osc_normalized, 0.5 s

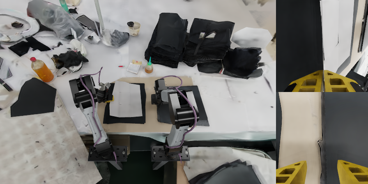R 340 -129 60, 35 2 -94, 6 -100 0, 39. L 341 176 69, 0 -72 -69, -3 -69 72, 0. Camera -151 19 1009, 51 -1 -86, 0 -100 1

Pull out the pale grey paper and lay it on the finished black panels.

[0.000, 0.000, 0.000, 0.000, 0.000, 0.000, 0.15, 0.000, 0.000, -0.003, -0.003, 0.006, -0.002, 1.00]
